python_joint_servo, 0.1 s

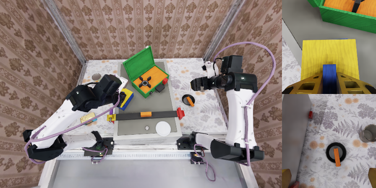R joints -10 70 90 -77 -12 -18, 270 -311 302, 56 12 -82, 22 -98 0, 93. L joints -54 67 86 -73 -14 -15, 203 124 299, 54 -28 -79, -51 -86 -4, 14. Camera -108 3 845, 50 3 -87, 0 -100 -3
right.servo_j([-0.175, 1.215, 1.571, -1.343, -0.209, -0.307])
right.gripper.move(0.093)
left.servo_j([-0.945, 1.167, 1.504, -1.280, -0.249, -0.254])
left.gripper.move(0.014)

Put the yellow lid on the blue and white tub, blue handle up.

left.servo_j([-0.931, 1.182, 1.471, -1.259, -0.273, -0.252])
left.gripper.move(0.000)
